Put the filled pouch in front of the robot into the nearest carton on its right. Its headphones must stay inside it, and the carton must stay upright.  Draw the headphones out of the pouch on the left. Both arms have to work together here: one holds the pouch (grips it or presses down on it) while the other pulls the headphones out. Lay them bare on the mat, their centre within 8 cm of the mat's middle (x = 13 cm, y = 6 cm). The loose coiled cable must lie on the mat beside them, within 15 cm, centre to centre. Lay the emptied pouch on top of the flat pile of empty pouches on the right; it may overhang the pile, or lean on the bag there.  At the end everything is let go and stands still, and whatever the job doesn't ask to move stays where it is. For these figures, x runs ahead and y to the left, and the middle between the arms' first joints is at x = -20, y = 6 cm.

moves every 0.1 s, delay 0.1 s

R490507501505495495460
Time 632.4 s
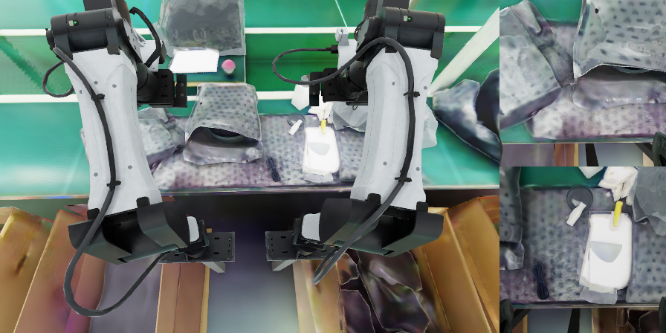C561 R548602349499590544600500502098 L451601346498589546600501502098

R481514503510490491460
R474517501513486487468
R474515498514485485486
R476515498514486484493
R478517499514486484500
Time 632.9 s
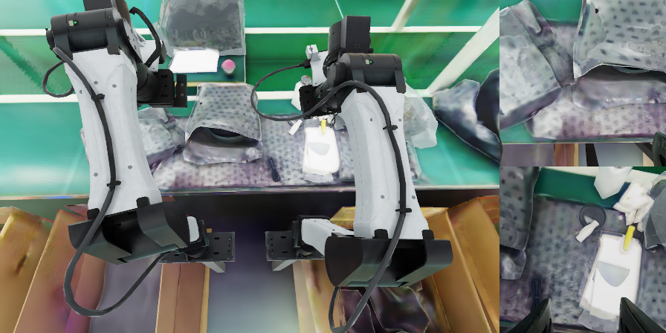C561 R538609351500582557597487519046 L451601346498589546600501502098

R479517500514487483500
R479517500515487483500
R479517501515487482500
R480517501515487482500
R480516502515487482500
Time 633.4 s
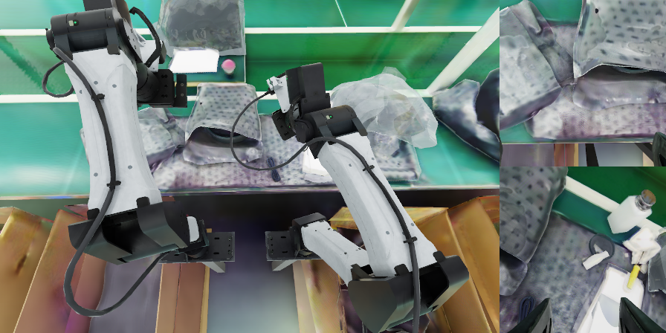C561 R526618353499568573586464535046 L451601346498589546600501502098

R480516502515487482500
R480516501515487482500
R480517501515487482500
R479517501515487481500
R479517501515487481500
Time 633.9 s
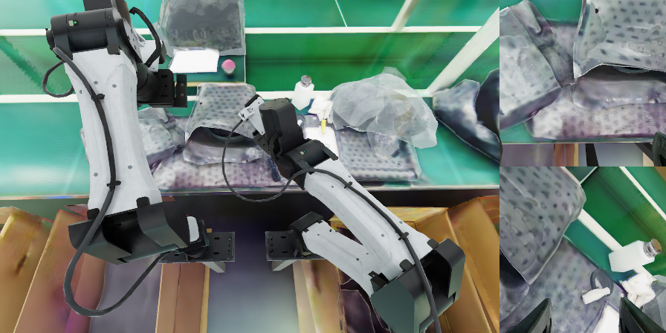C561 R514627355493551586569440541046 L451601346498589546600501502098

R478518501515486481500
R477521502514486480500
R476523501513486479500
R475523500513485479500
R475523500514485479500
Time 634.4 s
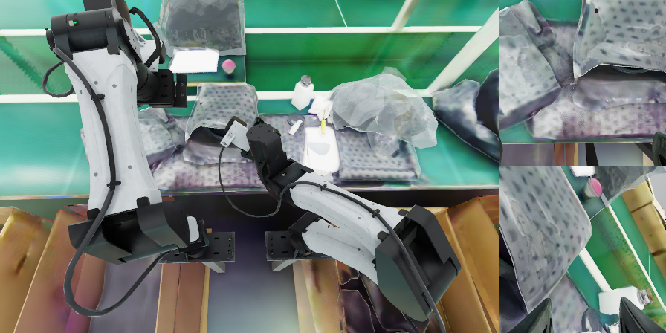C561 R503634356482532593547420537046 L451601346498589546600501502098

R474524500514485479500
R472527499513484478500
R472527499512484478500
R478520498507487483500
R479517497506488485500
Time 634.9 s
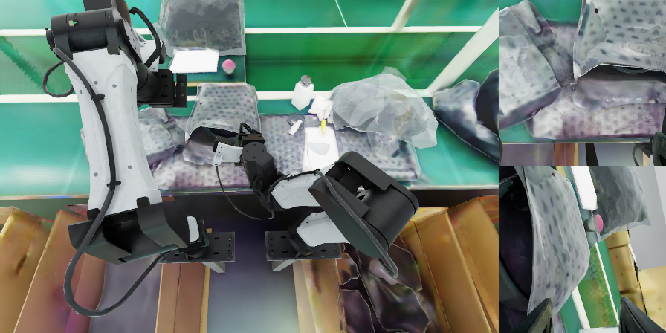C561 R493643358472518594523406525046 L451601346498589546600501502098

R479509497508488489500
R479512498508488489500
R482513497506489490500
R483510497505490492500
R485507497504492493500
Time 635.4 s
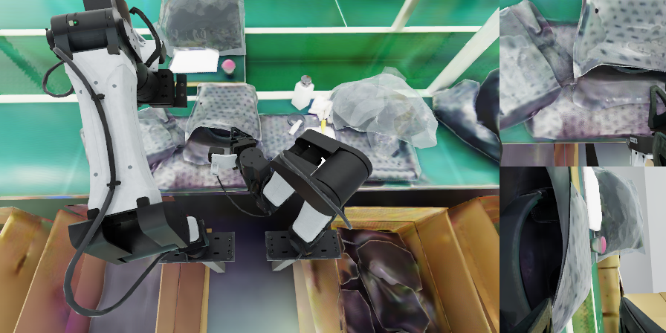C561 R487647359463514592508402518046 L451601346498589546600501502098

R486505497504492495500
R486503498505493496500
R486503499505493496500
R487503499504494496500
R488499499503495498500
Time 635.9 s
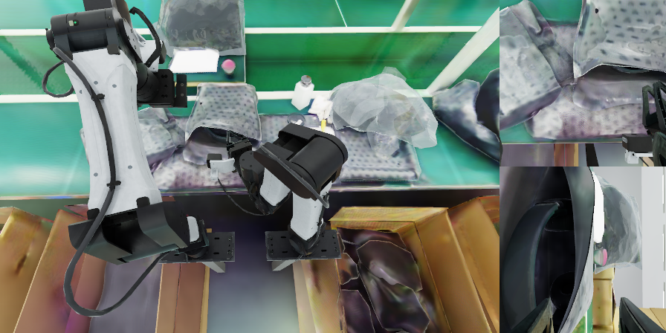C561 R485651358458513590499401514046 L451601346498589546600501502098

R490495500503496500500
R490493500502496501500
R491494500502497502500
R491494501502497502500
R492494501502498502500
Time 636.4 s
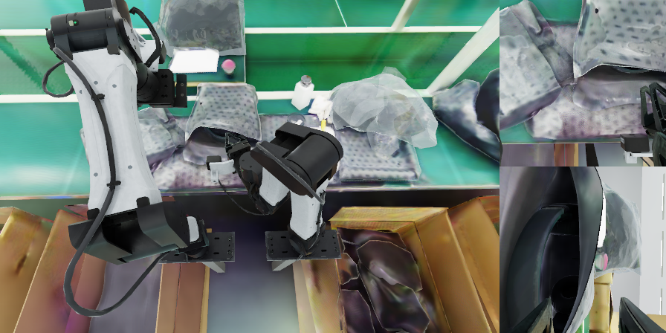C561 R484652358456514589496401513046 L451601346498589546600501502098

R493494501502498502500
R495495501
R497497501
R498499501
hold
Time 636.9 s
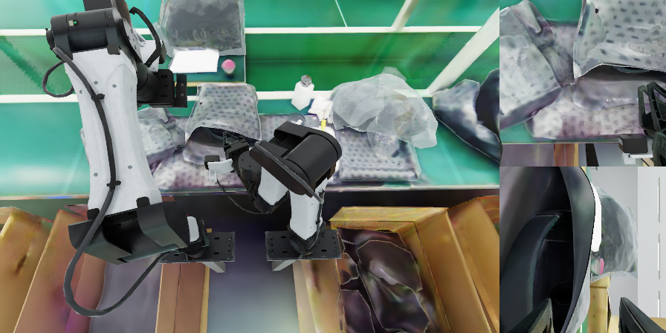C561 R482650358454512588498401512046 L451601346498589546600501502098

hold
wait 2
R493499513501500500500
R485499526503500500500
R481499535504501500500
R484502535503501499500
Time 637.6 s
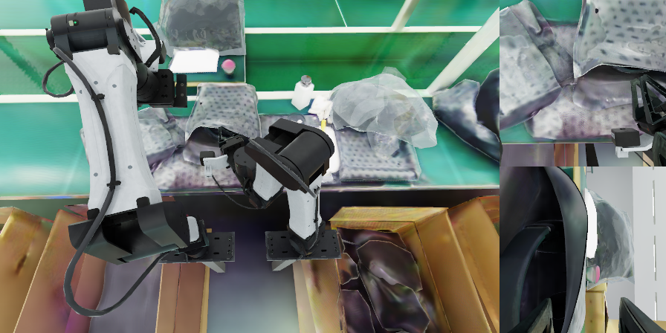C561 R477649363453508588499400509046 L451601346498589546600501502098

R489502535503502499500
R494503526
R498505518501501498500
R502505510
R505505507
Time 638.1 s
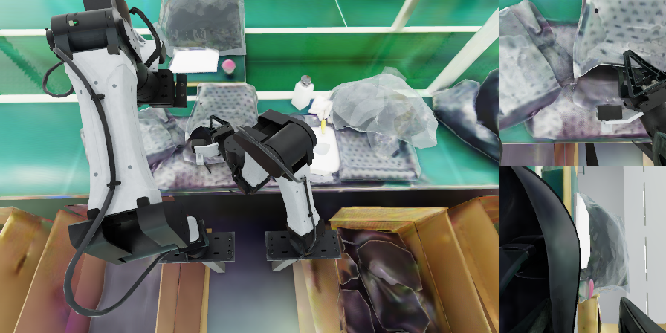C561 R470649373452504588499400504046 L451601346498589546600501502098

R506502505
R507502505
R507501506
R507501506
R505501504499502499460
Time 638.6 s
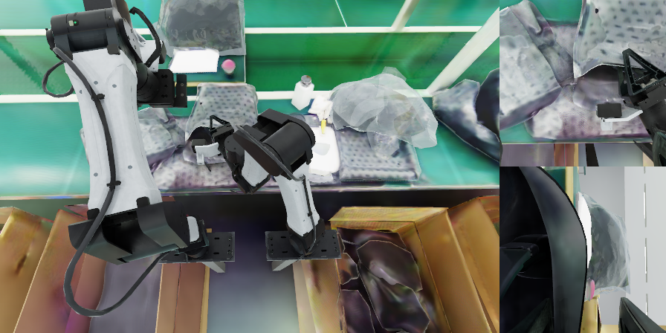C561 R471650373453504588499400504046 L451601346498589546600501502098

R503502502499501499460
R501501501499501500478
hold
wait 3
R505479495497502500498
R509458490495503500498
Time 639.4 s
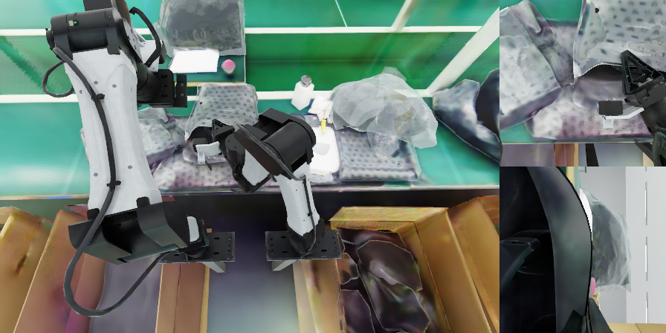C561 R471649374453506588498400505003 L451601346498589546600501502098

R515440485495505502498
R521436483497507503498
R529432485500511505498
R534426487504513507498
R540426491506515508498
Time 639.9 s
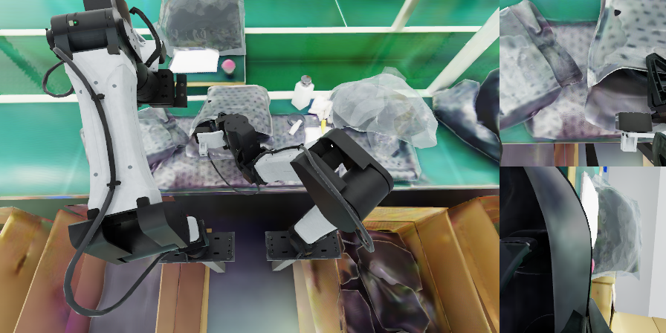C561 R480635369461523589492403522002 L451601346498589546600501502098

R545426495507517508498
R548425496507519508498
R536438501509515507498
R537439500509515507498
R542441498506516505498
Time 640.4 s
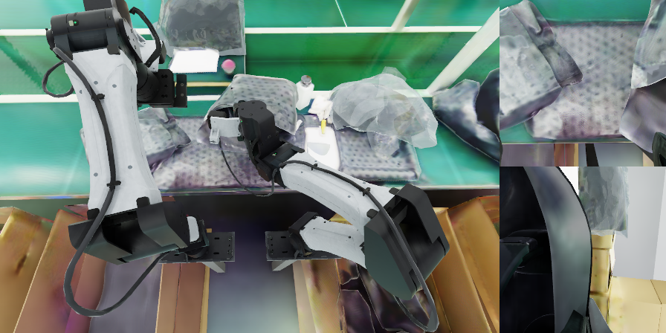C561 R495618365477525594497403525002 L451601346498589546600501502098

R552435495505519505498
R537438498509515507498
R532442498510513507498
R530452497507511505498
R525462497506509503498
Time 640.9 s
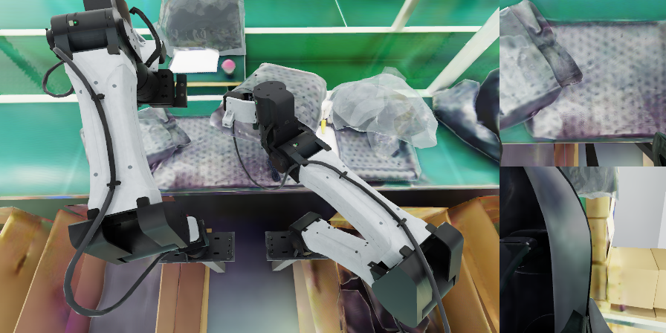C561 R510605363493527596503404527002 L451601346498589546600501502098

R515464499508506504498
R506470499508503504498
R504476499507502503498
R504477499507502503498
R504477499507502502498
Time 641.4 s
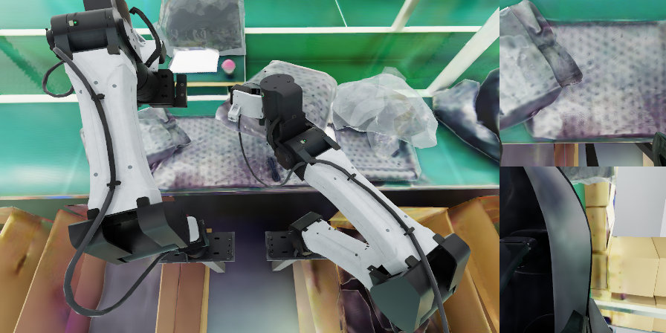C561 R514602363498526596505404526002 L451601346498589546600501502098

R504478499506502502498
R503483499505502502498
R501491500503501501498
hold
hold
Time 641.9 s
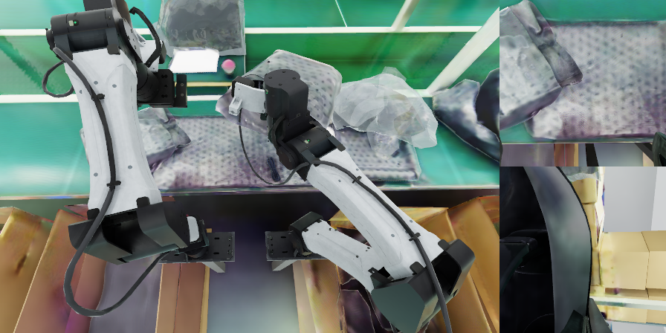C561 R515596363500521598508402521002 L451601346498589546600501502098

R498502500
R498502500
R499502500
R499502500
R499502500
R499502500
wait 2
R515501504499505499498
R530501507499511500498
R541501509499515500498
R544500507499517500498
R546500505499518500498
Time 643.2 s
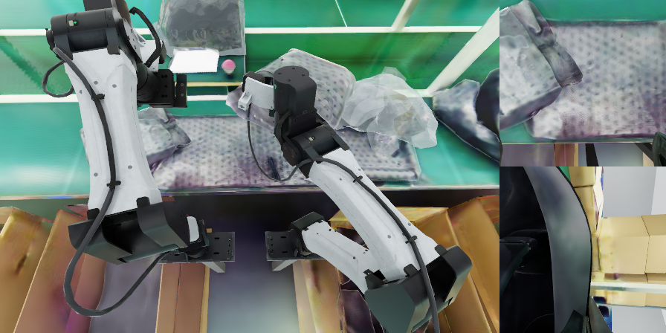C561 R524596365510520597510402519002 L451601346498589546600501502098

R546499504499518500498
R547499501499518500498
R547498499499518500498
R547498497500518501498
R547498495500518501498
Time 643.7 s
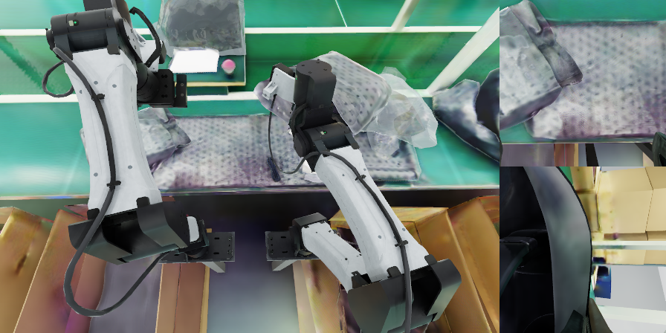C561 R543596366533520592513402517002 L451601346498589546600501502098

R546498493500518501498
R545498491500518501498
R545498489500519501498
R545498486500519501498
R545499485500519502498
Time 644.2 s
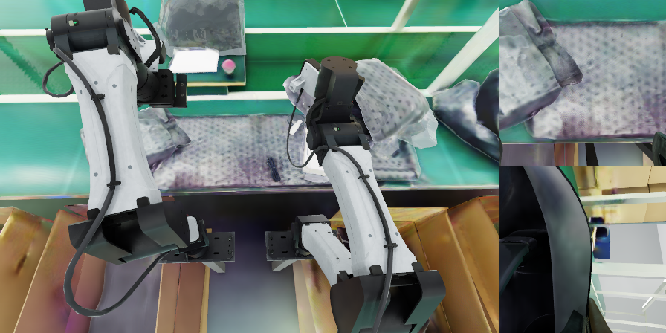C561 R562595362555520581516402513002 L451601346498589546600501502098

R544499482500519502498
R543499480500519502498
R542499479500518502498
R541498477500518501498
R539498475500518501498
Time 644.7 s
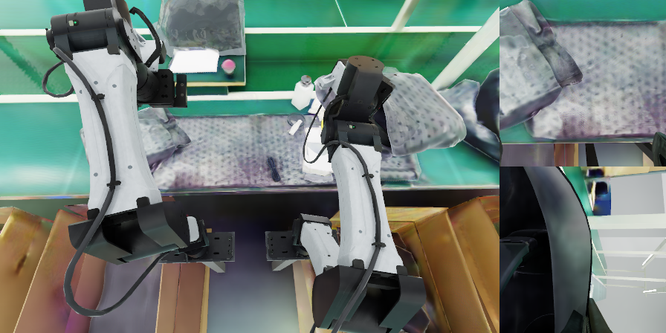C561 R580594355573520565519402509002 L451601346498589546600501502098

R538499474500518501498
R537500471500519501498 L501506503500494500460
R536501470501520502498 L502511506501488501460
R533502470501519502498 L503515507501484501474
R534505471501519502498 L502514505501480501491
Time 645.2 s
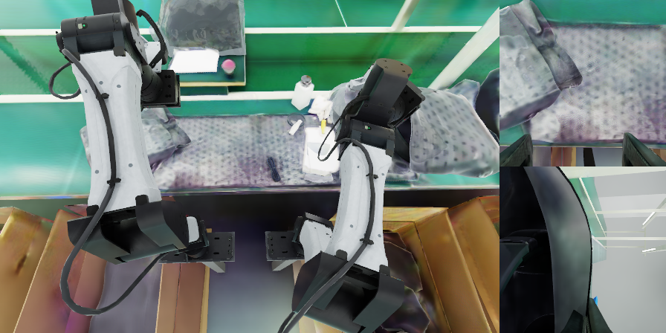C561 R595594344587520546520402504002 L452604348496589545600501507057

R535507471501520502498 L501513504502478502500
R532507474500519502498 L500512503502478502500
R532509475501519502498 L499513504502477502500
R534510475502520502498 L498513505503476503500
R531509477503519501498 L498512505503478503500
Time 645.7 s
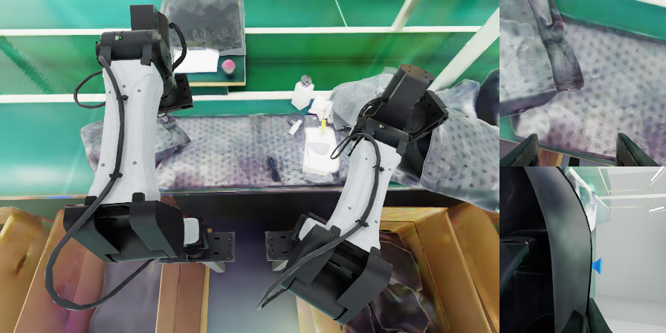C561 R608598333595522523523403500002 L454610352484589543596503529051

R530512475502519501498 L498513505503477502500
R529513472503520501498 L498515507502476502500
R527515472502520502498 L498516507501478502500
R526518470501520502498 L498518508501478503500
R526517467502521501498 L499517509503477503500
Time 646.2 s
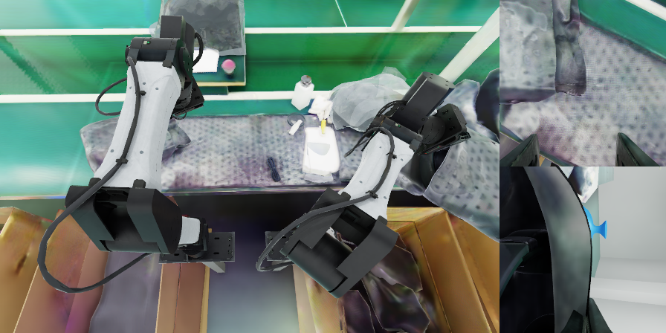C561 R620603324597524501524403494002 L455616355472588539585504552051

R524515467502520500498 L499516508503479503500
R522518464501521500498 L499516508502478503500
R521520463501521501498 L499516508502478504500
R519522463500520501498 L499515508503479504500
R517523461500521501498 L499514507503478504500
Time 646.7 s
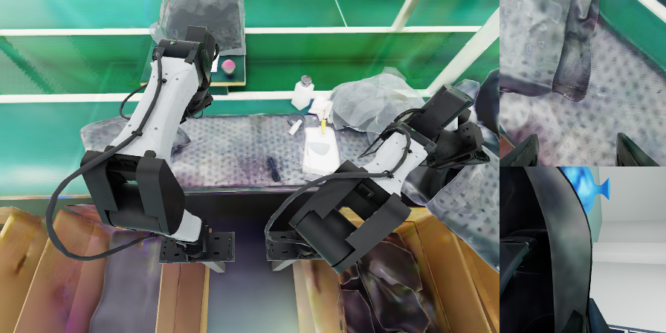C561 R630609312595524478521403487002 L457623358462587532570505571051

R515523459500521500498 L499512507504478504500
R513524458500521501498 L500512508504479503500
R510526456499521501498 L501509510505479503500
R508527455499521501498 L501507511505479504500
R506527455499521501498 L502506512506479504500
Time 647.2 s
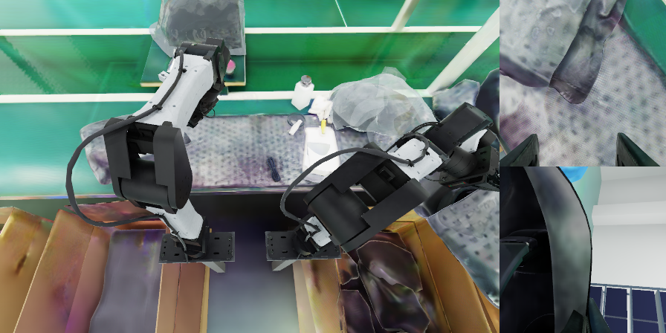C561 R637614298587523456517403482002 L457631361453586521550507586051

R503530454498521502498 L502507512506479504500
R501531453498521502498 L502507512506479504500
R499531453498521502498 L502507512506480504500
R495532452498521502498 L503509512506480504500
R492533451497521502498 L503509512506480504500
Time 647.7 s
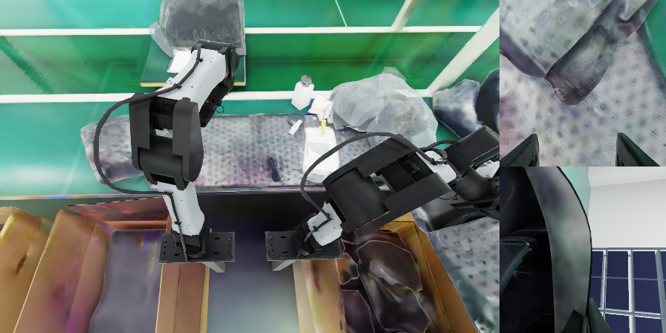C561 R641621281574522437511403478002 L458637364447584509527507596051

R490533451497522502498 L503509512506481504500
R487534451497522503498 L502511510506481504500
R484533453497521503498 L501512508505481504500
R483528457497520502498 L500511507505483504500
R484525466497516503498 L500508506504487504500
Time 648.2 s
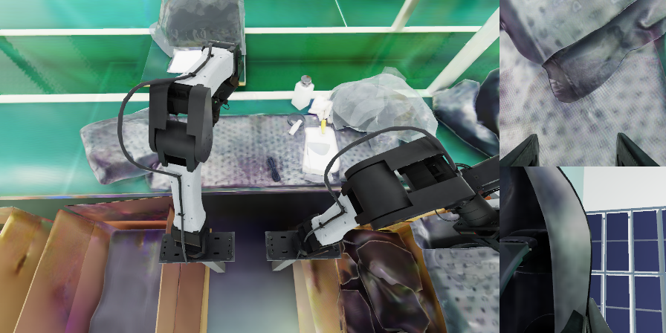C561 R641629264557521421504403477002 L459644367443582497503505600051

R485520477497511503498 L495508501504489504500
R487515486497508502498 L492509497503491504500
R487514489497506503498 L490511495502492505500
R486516489497506504498 L489513493500494505500
R486517490497506505498 L489512494500494505500
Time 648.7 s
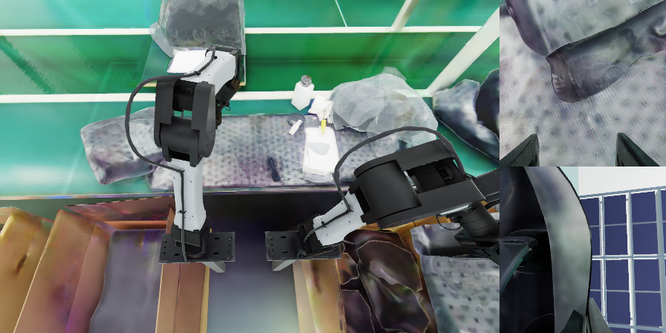C561 R640631259551519416500403478002 L459647366442581493490502600051

R487517490497506506498 L489511494499495504500
R487516490498505506498 L489510495499495504500
R487515490498505505498 L489510495499496504500
R487515491498505505498 L489511495499496504500
R488515492498505505498 L490510495499497504500
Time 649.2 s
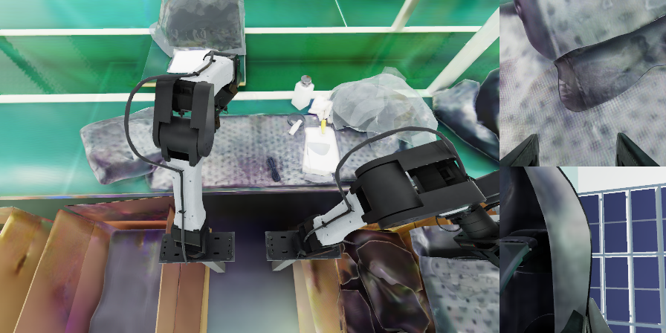C561 R640632258550519415500402478002 L456650364441580490485501599051

R488515492498505505498 L492507497499498504500
R488514492498505505498 L494504498498499503500
R488514492498505505498 L494503499498499503500
R489512493498504504498 L494503499498499503500
R492508495498503503498 L494503499499499503500
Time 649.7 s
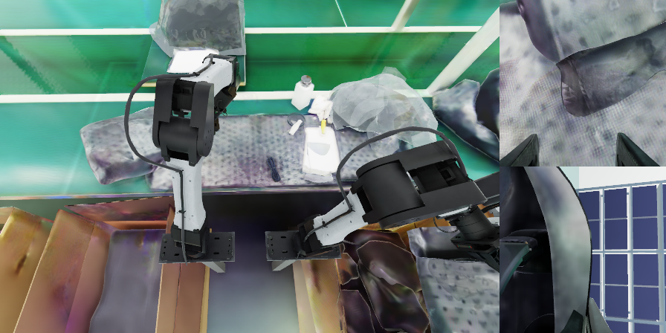C561 R638634257547520414502402478002 L455652364441580489483501599051

R496504498 L495502499
R498501499 L497501499
L498501499
L499501499
hold
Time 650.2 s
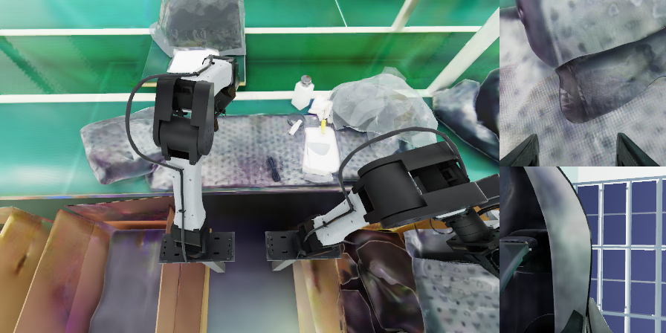C561 R637635256545519413503402480002 L454652364439578488482501598051

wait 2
R501514499500501500498 L496513493499500501500
R501529497500503500498 L492526487499500503500
R502540495500504500498 L488534483499499504500
R500530496500503500498 L491521489500500503500
R500527496501503498498 L492514492501500503500
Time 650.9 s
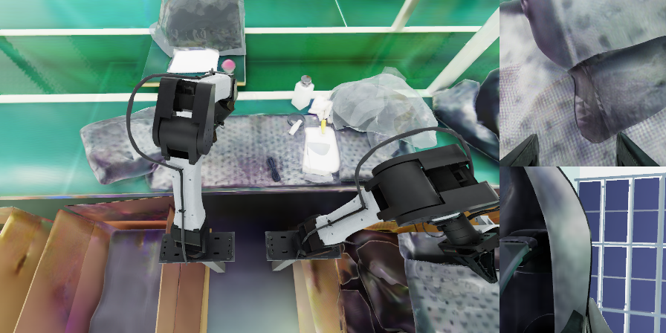C561 R637645255542520412505402480002 L451662359437576485481504598051

R501529497501503497498 L494513495
R501538497500504497498 L493516493501500502500
R499543497 L494511496
R499543498 L496507498501500502500
R498541498 L498505500
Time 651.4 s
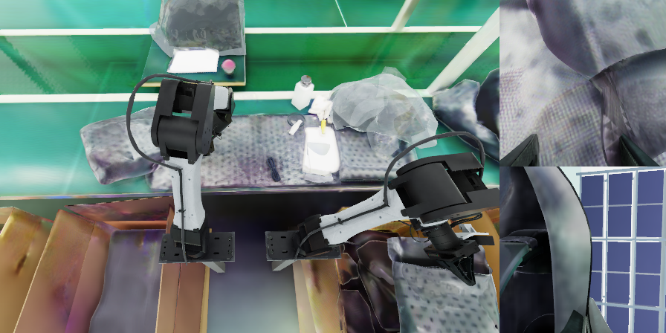C561 R637660254540520410502402480002 L449668355434574485481503598051

R498541499 L492504496501497501500
R498541499 L485502492501495500500
R499542499 L480501490502493500500
R500541499 L482499492502493500500
R503540500 L487496495503495500500
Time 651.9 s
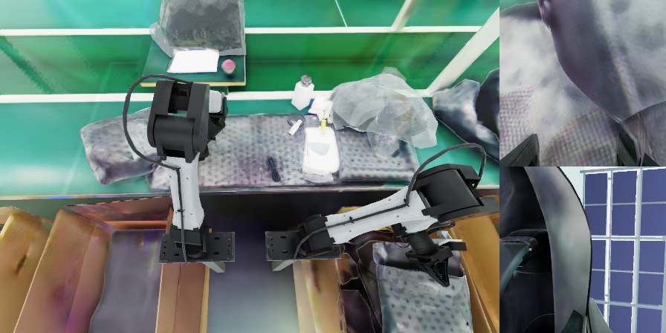C561 R635679254539520410504402480002 L443671351435573479475505597051

R507537500 L489495498504496500500
R507537500501501497498 L492495500504497500500
R506538500 L495494502505498499500
R506538500501500497498 L497494502505499499500
R506538501501500496498 L500494503505499499500
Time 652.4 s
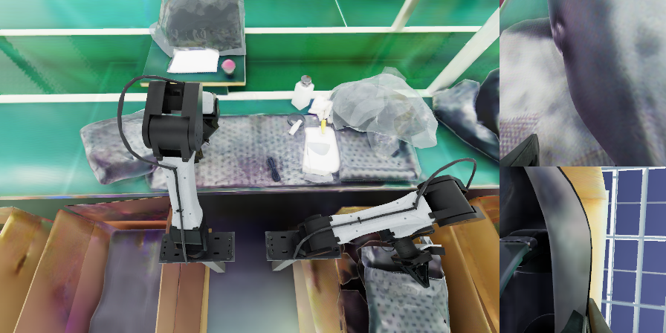C561 R635697253539520410505402480002 L438672349435572475470505595051

R506539501 L500494503504499499500
R505540501499500498498 L501494504504500498500
R505540501497500497498 L501494504504500498500
R504532500496500499498 L502494504504500498500
R502529500495500502498 L502494504504500498460
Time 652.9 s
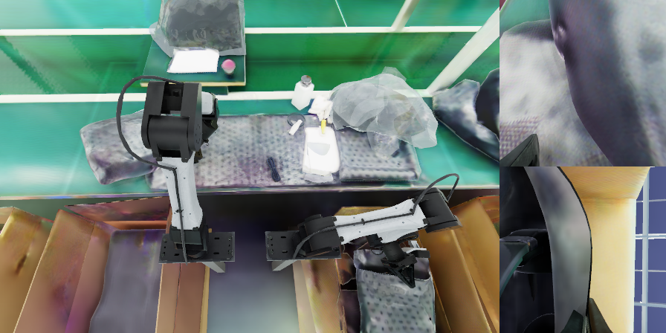C561 R636715253539518410500402480002 L438672348435572475469505595051

R503527500495500502498 L502494504504500499460
R504525501496500501498 L502495504503500499472
R503522501496500502498 L501498501501500499489
R503516502 L501499502
R503514503 L501499503
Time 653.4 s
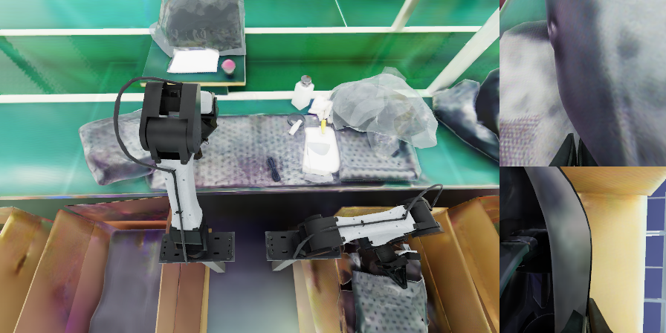C561 R636725253537512408501401487002 L438670349436573476469503595005

R502511503501497500498 L501484501502500498500
R502509503502496500498 L501469500502500496496
R502509503502496500498 L500470503503501497497
R503508504502496499498 L498473496504502500497
R503508504502496500498 L497476482501504502498
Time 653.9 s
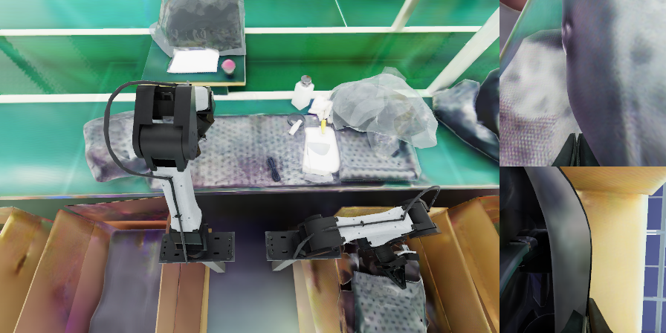C561 R636726253536511407502401489002 L439664347440577476466503594002

R503508504502496499498 L496478472499503503499
R503507504502496499540 L491481474496505510499
R503507503502496499540 L484483482494507518499
R504503503502497499537 L473483490494510524499
R506499503502498498514 L464480498495514528499
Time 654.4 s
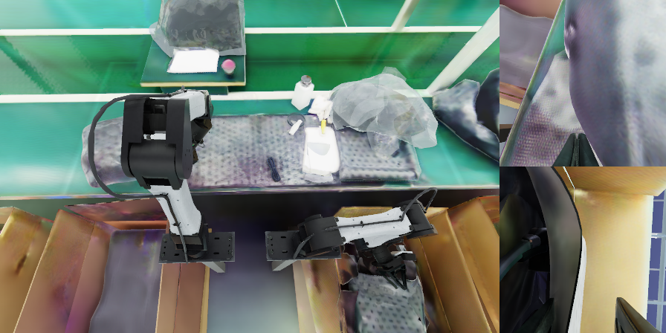C561 R635728253538512408504401488044 L439660337440576476469505595002

R510497511503495498507 L454478504498515527499
R513497520505491499500 L446477505498516525499
R514496523505490500500 L448475501496514522499
R516493527506488499500 L448475497493514521499
R519490528507488498500 L448477498492514519499
